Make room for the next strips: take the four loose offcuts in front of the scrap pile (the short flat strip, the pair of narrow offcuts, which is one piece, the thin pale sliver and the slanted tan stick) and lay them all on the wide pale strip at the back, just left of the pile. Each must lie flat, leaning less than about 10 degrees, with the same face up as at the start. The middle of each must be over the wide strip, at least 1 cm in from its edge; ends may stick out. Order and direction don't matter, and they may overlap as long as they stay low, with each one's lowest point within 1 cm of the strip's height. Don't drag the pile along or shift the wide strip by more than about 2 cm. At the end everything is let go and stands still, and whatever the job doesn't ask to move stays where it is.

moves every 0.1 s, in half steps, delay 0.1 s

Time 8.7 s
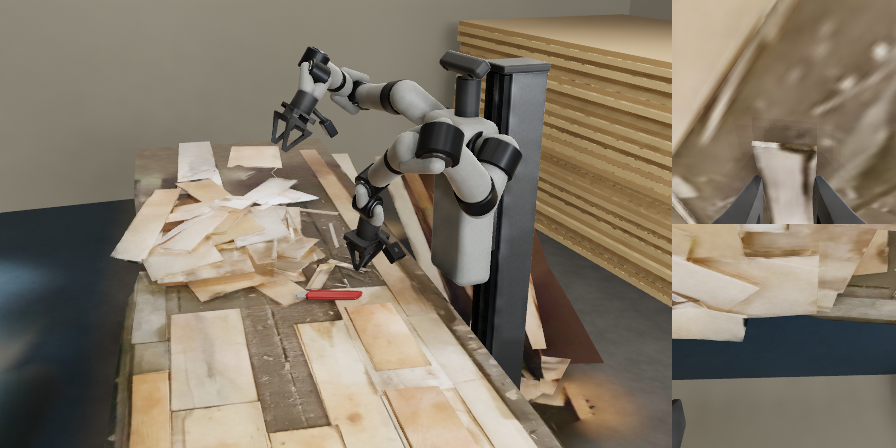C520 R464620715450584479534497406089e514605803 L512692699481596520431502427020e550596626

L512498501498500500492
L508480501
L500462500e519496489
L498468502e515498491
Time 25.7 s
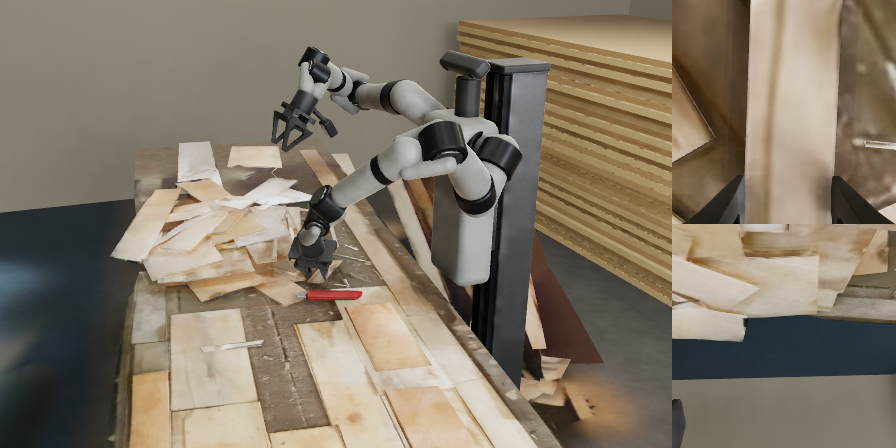C520 R464620715450584479534497406089e514605803 L488689677511589543597501474035e551596624

hold
L504502500
L504502500
L504502500
hold
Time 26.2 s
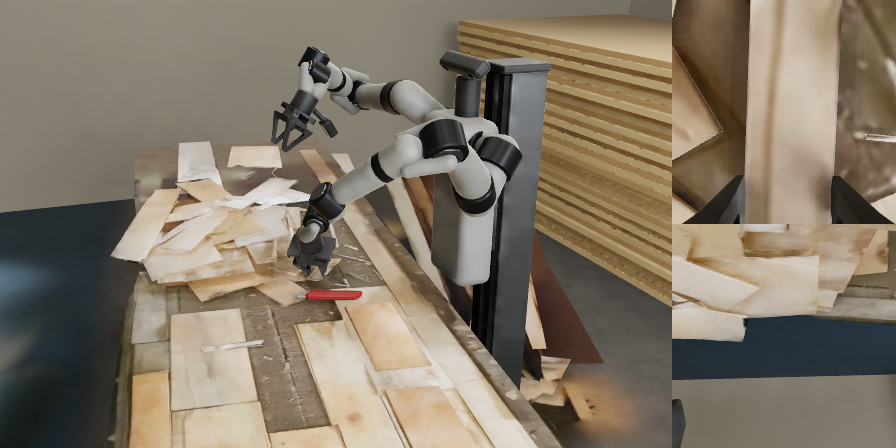C520 R464620715450584479534497406089e514605803 L488688677511590543597501474035e551595624

hold
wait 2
L497490480
L491480461
Re515466507 L486474439500484500490
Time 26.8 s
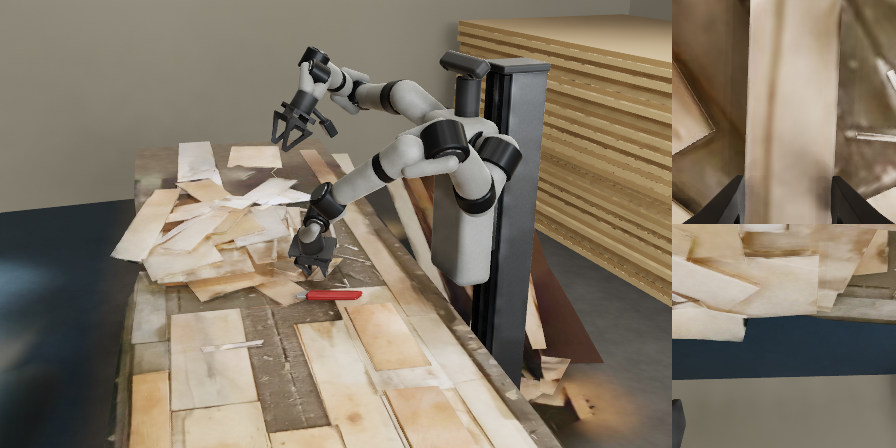C520 R464620715450584479534497406089e514604803 L489687676512589543596500474035e553595623

Re521456509 L483470427500472502490
R496494506 L489478451500478502490
L495482452500476500490
L496482442502468500490
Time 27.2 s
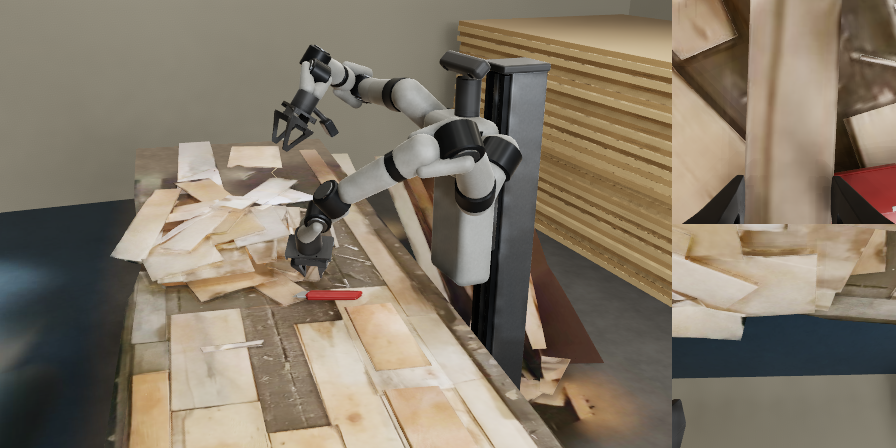C520 R464620714449584479535497406089e516600804 L486683665505589545599500487035e559594619

Re518462503 L493486450502476502490
Re520458505 L491484457500476502490
R494492504 L494486446500468500490
R504510506500508500500 L489484431500460502490
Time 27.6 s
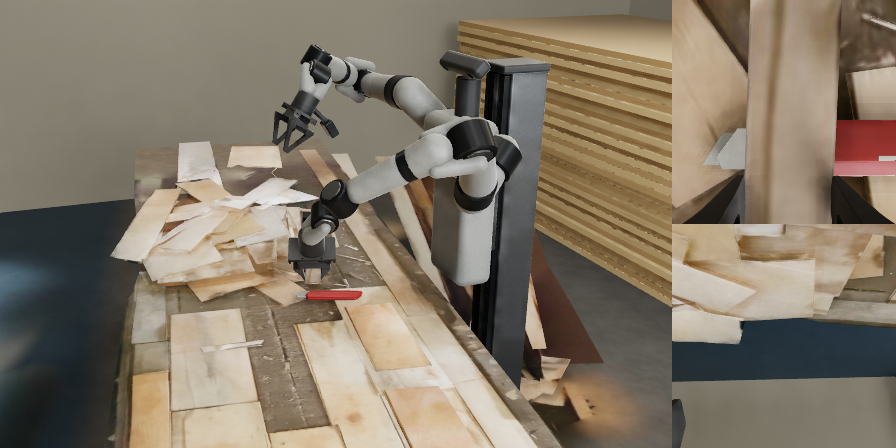C520 R465620714450584479535497406089e519596805 L486680655498589545600499506035e565593617

R515530511502516496500 L489486433502460504490
R527546518504524494500e545450515 L490488441502460502490
R530552522502532494500e561426508 L490490439502460502490
R530548526504534496500 L488492441500462502490
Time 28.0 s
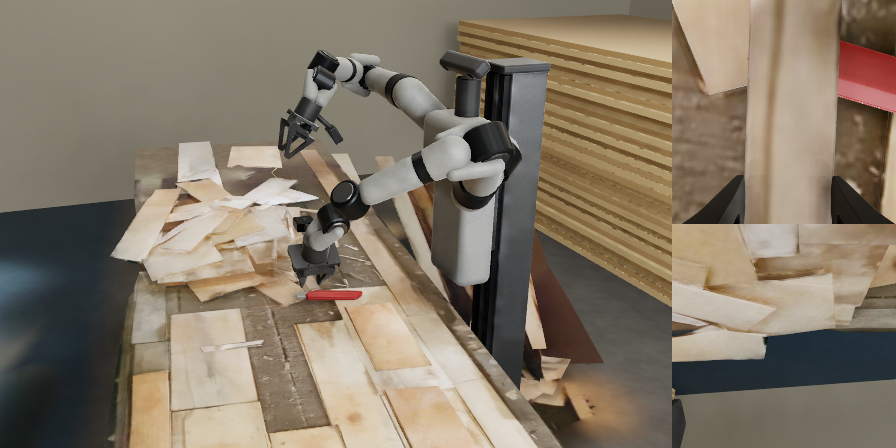C520 R468627717451586487520496402089e523591806 L484678642485589544594499533035e571594614

R526530524502536500500 L486494439500460502490
R523524520500536500489 L484496439500460502490
R523526518500536498489 L482494435500460504490
R525530514500536496486 L482496435500460504490
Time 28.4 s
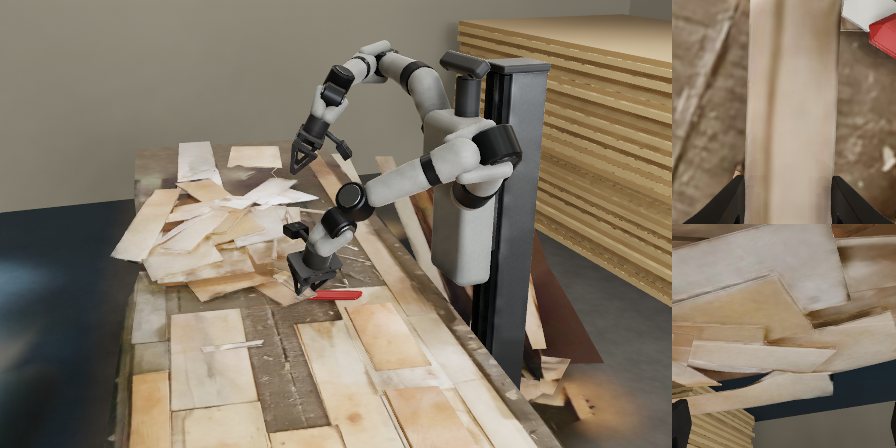C520 R473637722454589502492498400081e531582805 L482678631474588539582499557035e575595613

R525534514500536496492 L480498435500460502490
R525534514498536498488 L480502435500460502490
R525534514498536498492 L480508437500460502490
R523532514498536498488 L480512439500462500490
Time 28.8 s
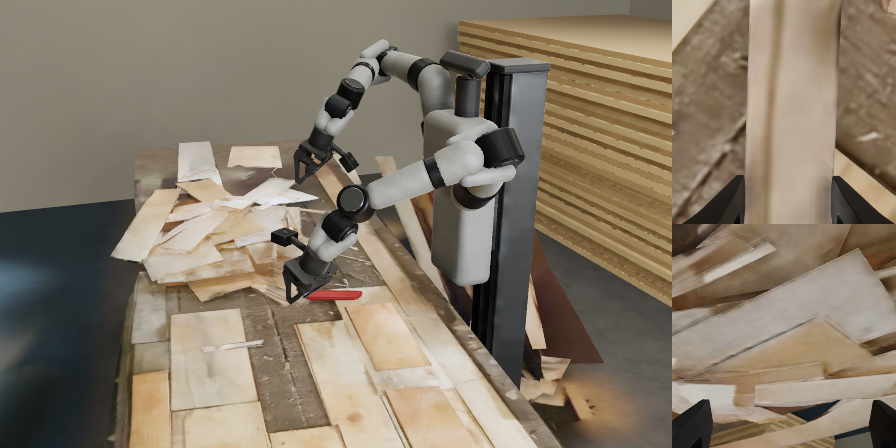C520 R478645726461591514465499406064e531582803 L478677619462587531562500578035e575596612

R525536514498536496492 L476512438500462500490
R525538514498534496488 L472512438498462500490
R523538514498534498492 L470516438498462500490
R523538516498536498488 L468522438498464500490
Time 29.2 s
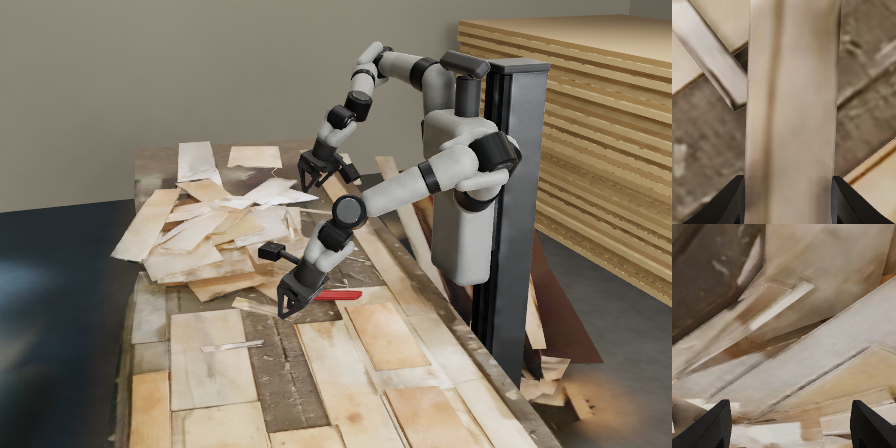C520 R483652729470593522440500420048e528582800 L473679607454586520538499592035e571599613

R523538516496536498492e488490477 L468526438498464500490
R515526511498520502500e501480480 L479520461498478500490
R509520511498518504492 L479524463498484498490
R509524513496528504492 L473528452498478500490e449510520
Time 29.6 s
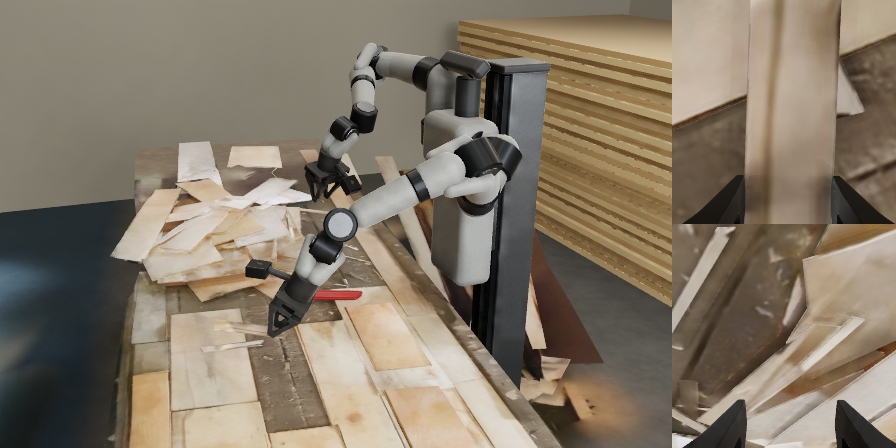C520 R488659731478594527425501434035e525582796 L468683596451586510518498598035e565602614

R515530517498522500500 L477524459496482500490e457506517
R519538517500524500500e486492475 L486532467496494498490
R522544523502534504500e476496466 L483534463
R522546525504536506500 L492532472
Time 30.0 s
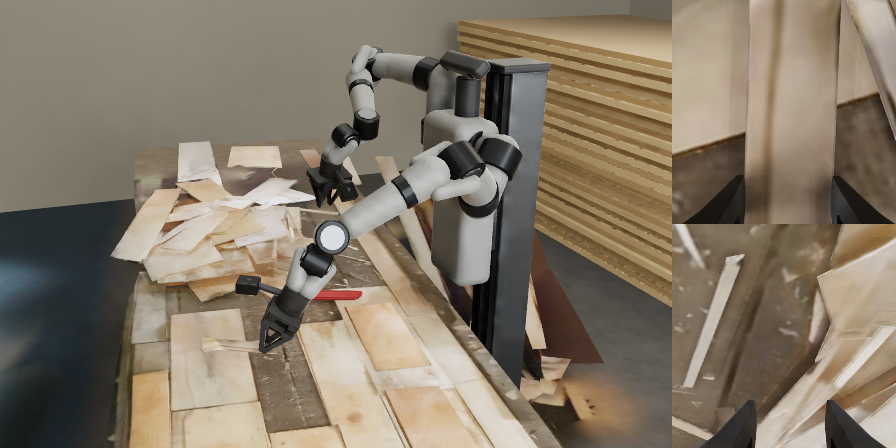C520 R492665734486595529413502452029e521583793 L463688588450586505509499600035e558605617

R519546521500534506500 L502530494
R528558530502536502500 L498516502
R530558530502534502500 L496504498
R522548523502526502500 L496498494498500500520
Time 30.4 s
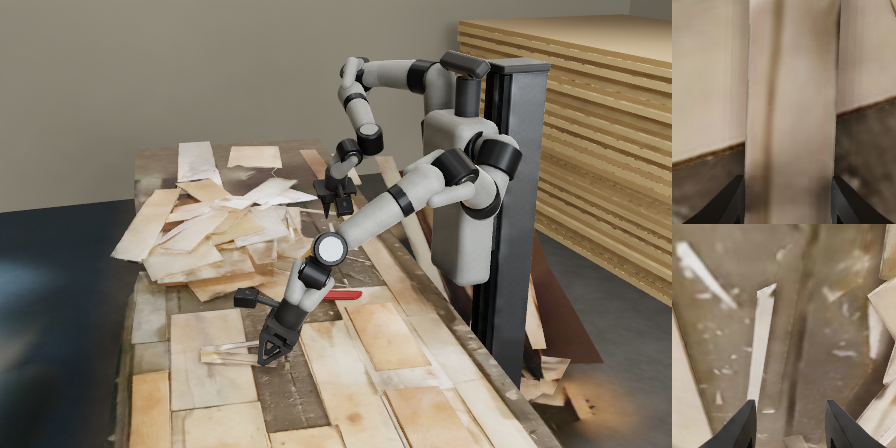C520 R497674737493594532403501476029e513589788 L463693587451587506509499600035e555608618

R514538523502524506500 L498498494498500500520
R505524518505516508500e489496481 L504488496498500500515
R501512516504508506500e497486484 L512476495
R493500511502500506500 L524452492
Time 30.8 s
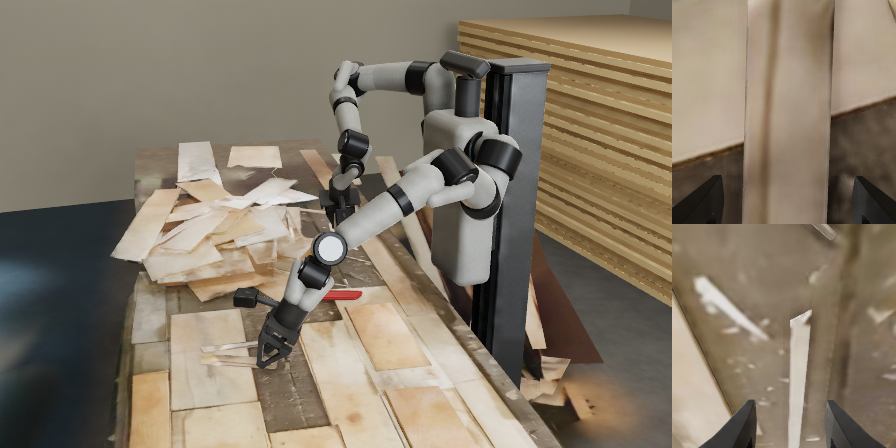C520 R501681739499594533401502489029e510591784 L464692587451587506510498600053e556607617

R489498515505498508500 L533432480
R493500517504498506500 L531436478
R493500517504498506500e511466487 L529446478
R491500517504500506500e515460483 L531458480
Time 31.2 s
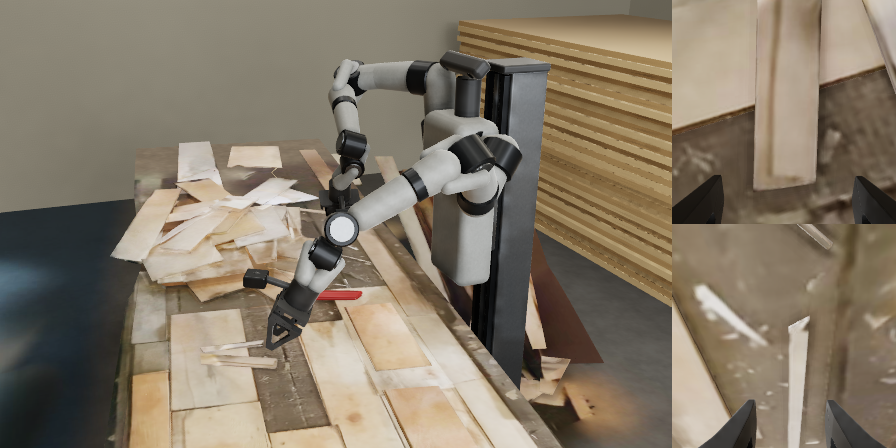C520 R501681739498594533401502489029e510590783 L469681586450586506510499600053e563600615

R486494507502500506500 L531464480e528468496
R492498505 L523468484e520470499
R500502506 L512474493
R504502506e513466479 L508478493
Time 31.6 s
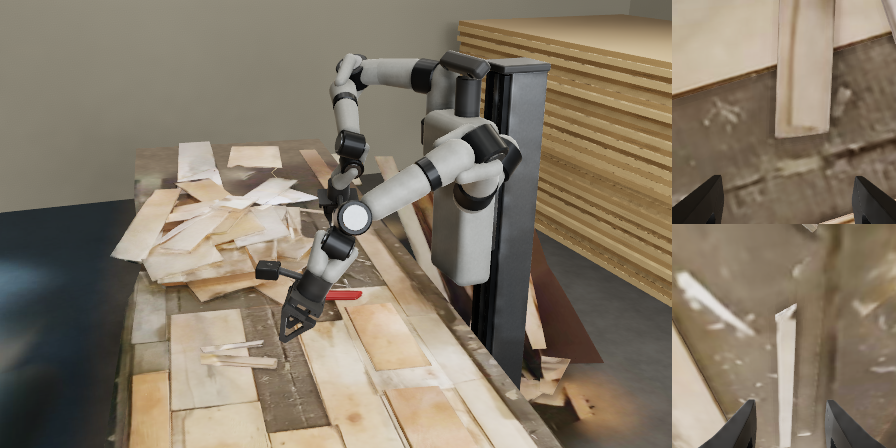C520 R499681740496594534401500488029e511585781 L475676583451587505509499600053e568595614

Re514460475 L513486489
R490494499 L513488489
R494498498 L511488491
R502504504 L511488491
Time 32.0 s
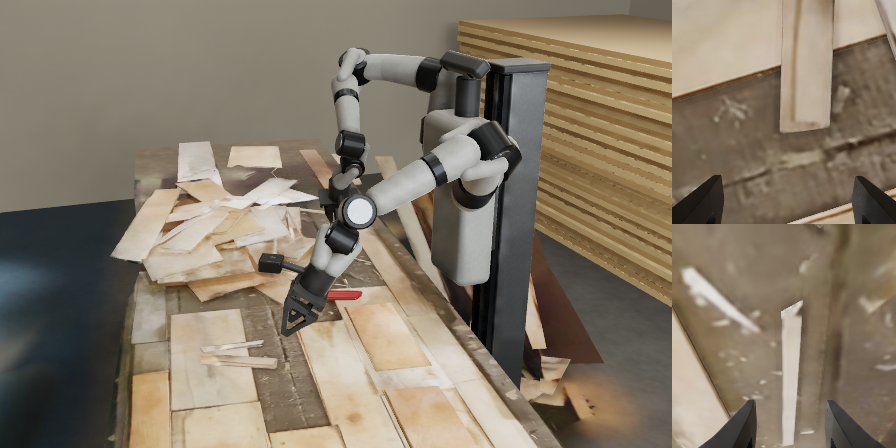C520 R499680740496594534401500488029e513581778 L476673582450586505509499600053e571594614

R500504504e511470479 L513490491
Re512466475 L512492493
R496494496 L508494493
R498498496 L504498496
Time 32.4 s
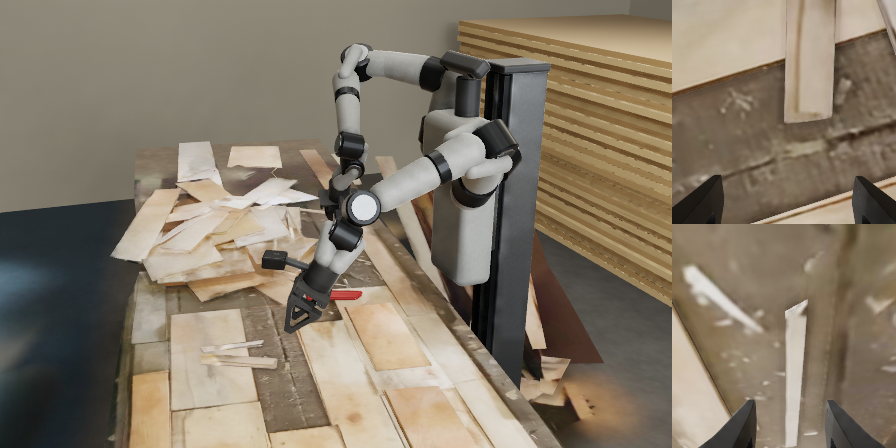C520 R499681740496594534401500488029e514579776 L478671581450586505509499600053e572593613

R504502502 L504500496
L504500496
L504500496
L504502496
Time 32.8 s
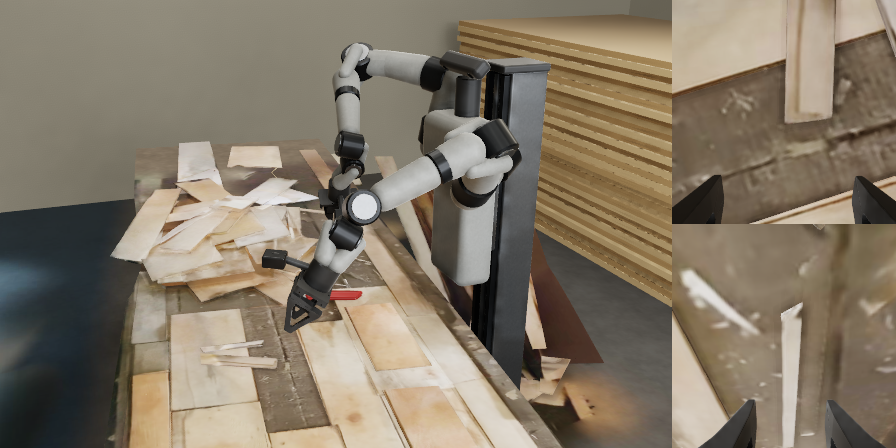C520 R499681740496594534401500488029e514578776 L478671581450586505509499600053e572593613

hold
hold
hold
R500506502
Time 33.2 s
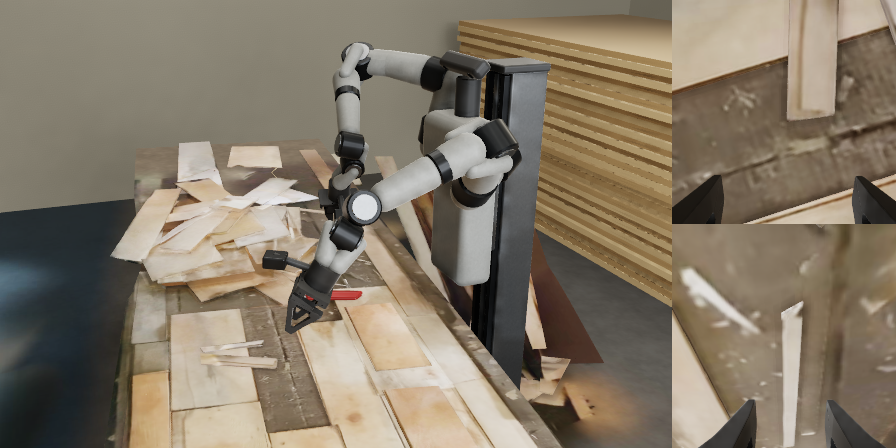C520 R499681740496594534401500488029e514578775 L478671581450587505509500600053e572593613

R498512506
R501514508
R501516508
R498514506500502500500e499496490
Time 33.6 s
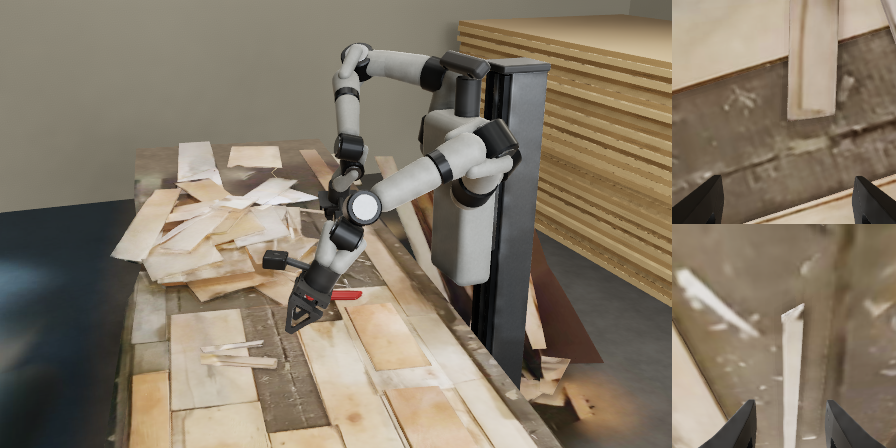C520 R499682741496594534401500489029e514578775 L478671581450587505509500600053e572593613

R498512506e501492488
R498508504
R498510502
R500514506
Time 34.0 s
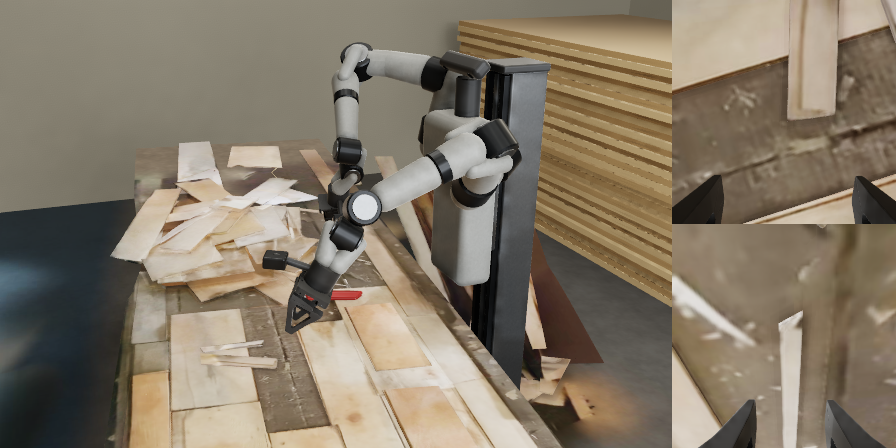C520 R499685742496594534401500489029e513578774 L478671581450587505509500600053e572593613

R502516506
R503516508500502500500
R500512506
R502512506
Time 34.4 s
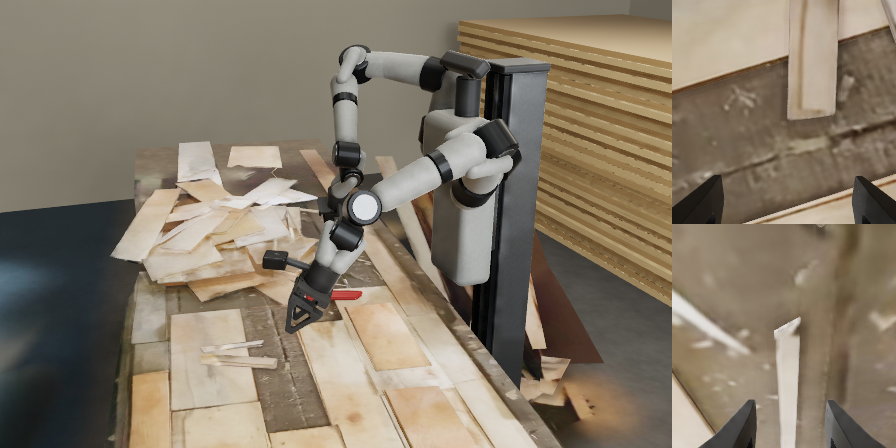C520 R499687743495594534401499490029e512580774 L478671581450587505509500600053e572593613

R502514506
R503516508
R503516508
R500516506
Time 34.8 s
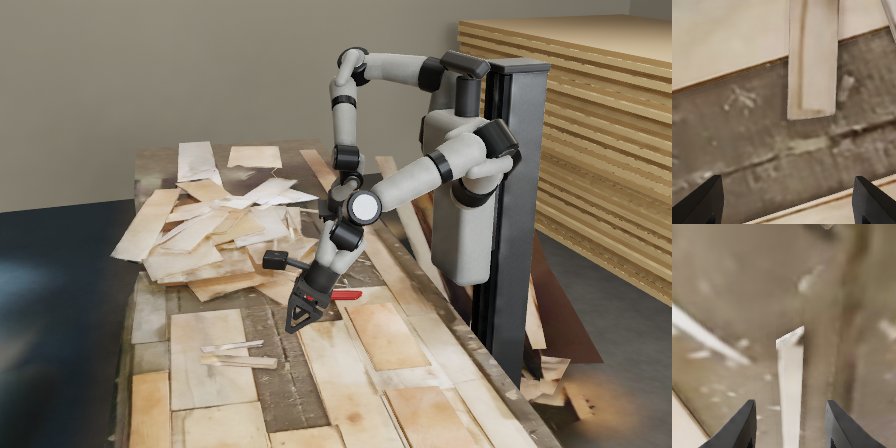C520 R499690744496594534400499490029e512581774 L478671581450587505509500600053e572593613

R500512504
R500510502
R500510502
R500510502
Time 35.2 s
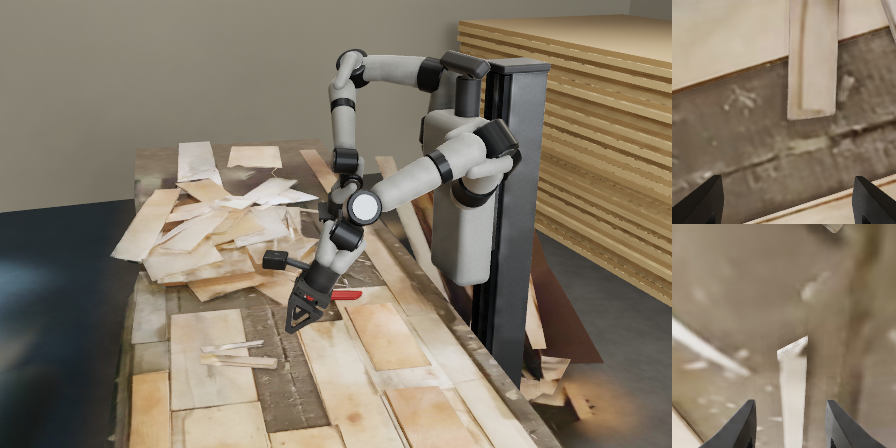C520 R499692745496594534400499491029e511582774 L478671581450587505509500600053e572593613

R502510500
R500508500
R500508500
R500506500
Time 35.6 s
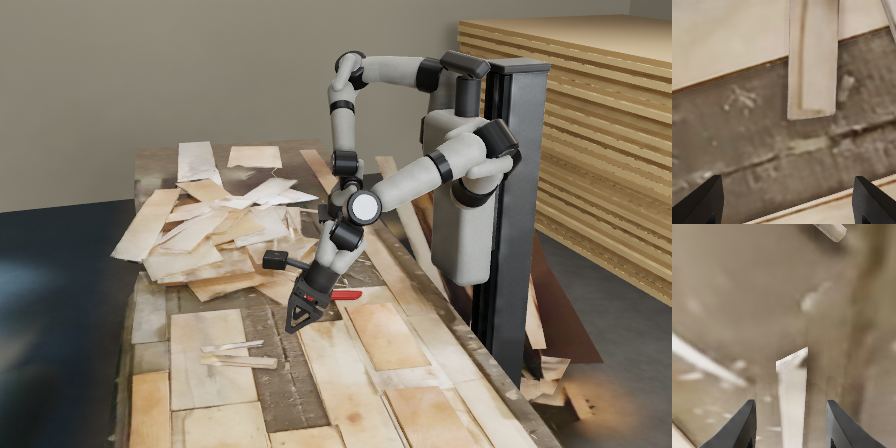C520 R499693745496594534400499491029e510584774 L478671581450587505509500600053e572593613

R502508500
R500508500
R502508500
R502506500
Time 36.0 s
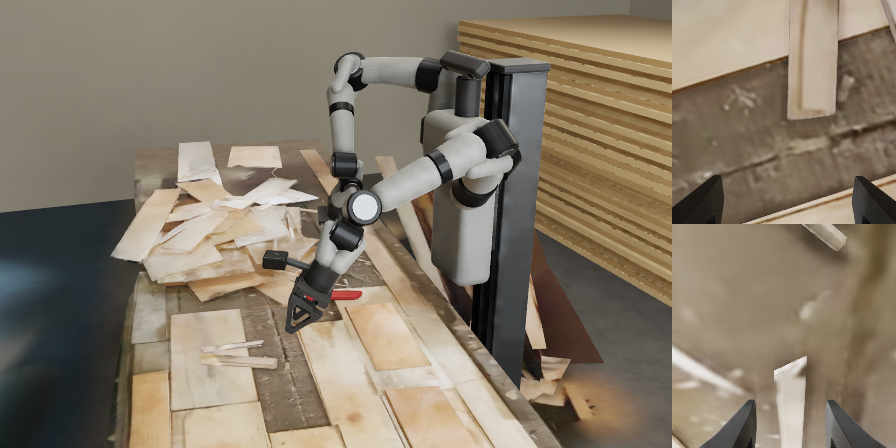C520 R499694745496594534400499490029e510584774 L478671581450587505509500600053e572593613

R502506500
R502508500
R502508500
R500500500
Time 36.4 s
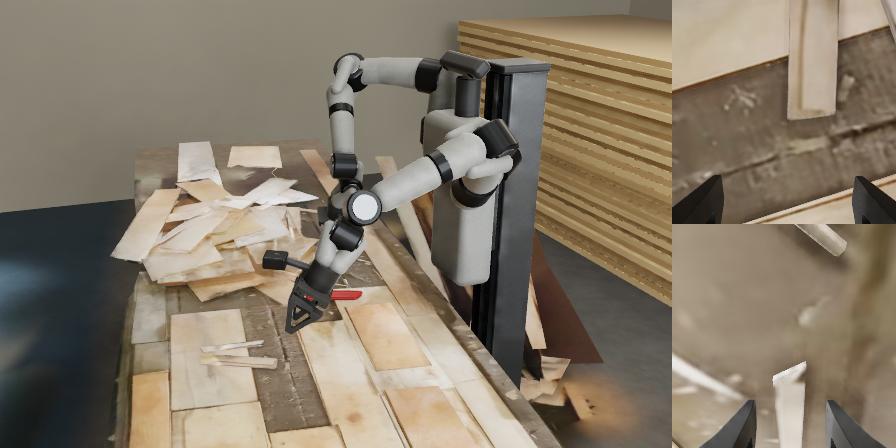C520 R499694745496594534400499490029e509585774 L478671581450587505509500600053e572593613

hold
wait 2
R502504500500500500492
R502506500500500500492
R500504500500500500485
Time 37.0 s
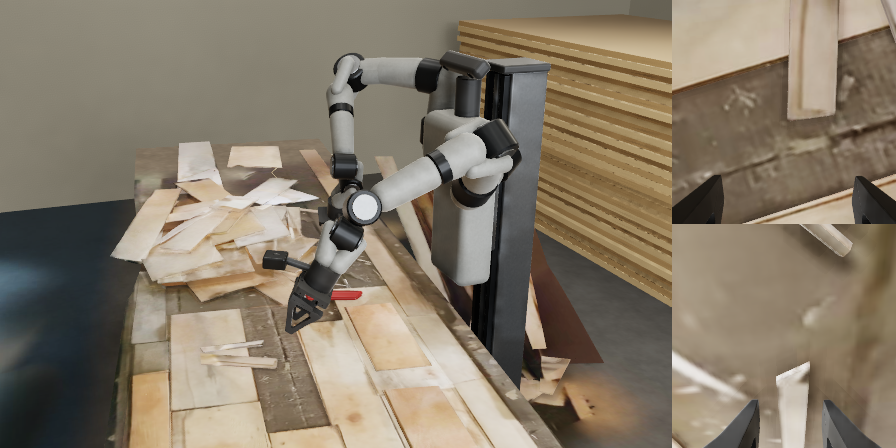C520 R499694745497594535400500491024e509585774 L478671581450587505509500600053e572593613

R496504500500500502487
R494496500500500502489
R496480498500498502493
R498464500500498502495
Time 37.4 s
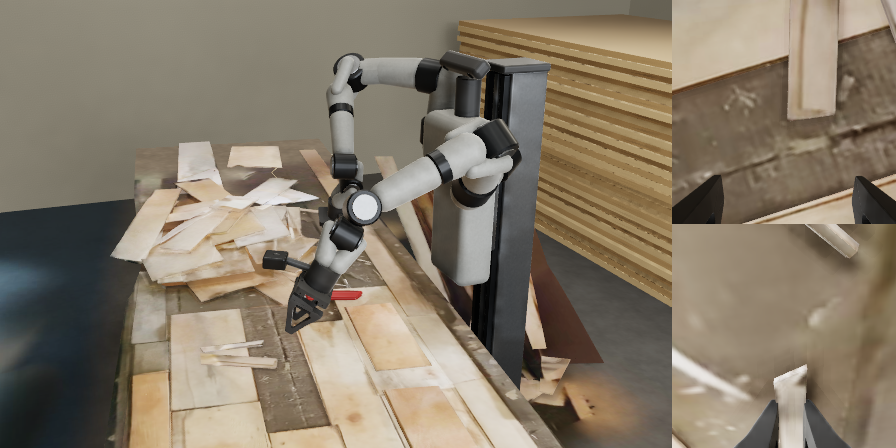C520 R499694745497594534400500491010e510584774 L478671581450587505509500600053e572593613

R498456498500500502495
R496472504
R496488502
R500496500
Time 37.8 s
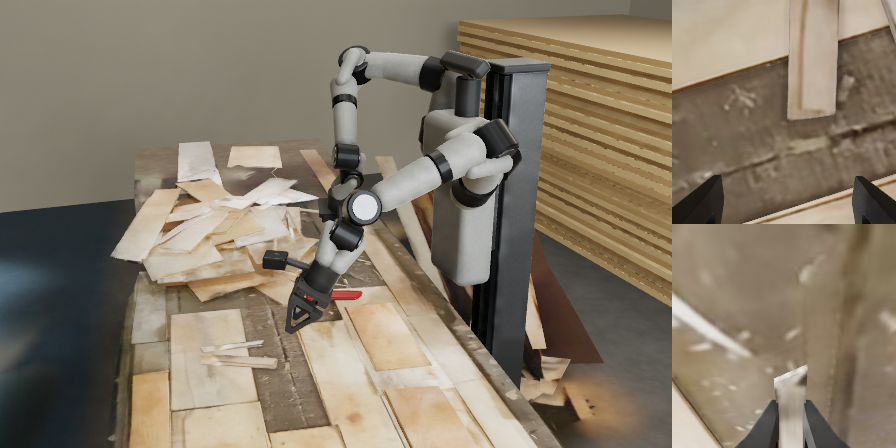C520 R499689745496594534400499490010e512580775 L478671581450587505509500600053e572593613

hold
hold
hold
hold
hold
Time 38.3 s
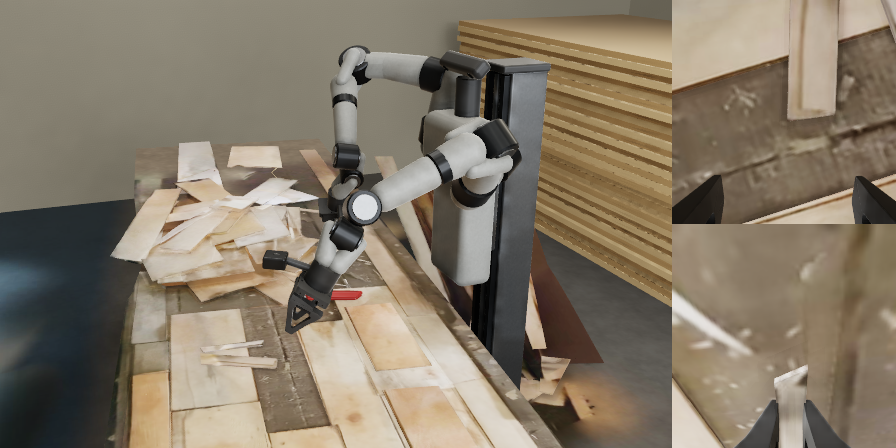C520 R499688745496594534400499490010e513580775 L478671581450587505509500600053e572593613

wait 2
R495480490
R493460478
R485444455498486500491
R484440441500472500491
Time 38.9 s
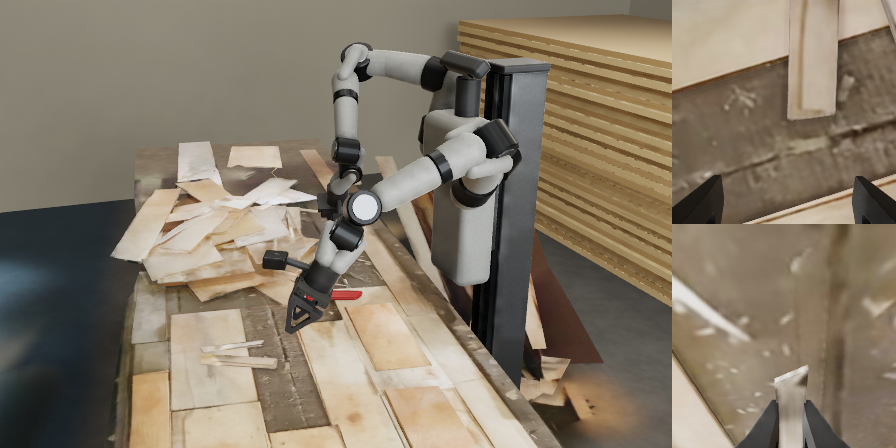C520 R498683742496594534400500490010e514577774 L478671581450587505509500600053e572593613

R481448431500466502491
R483458427498466502491
R488472447500474502491
R486476445500472502491
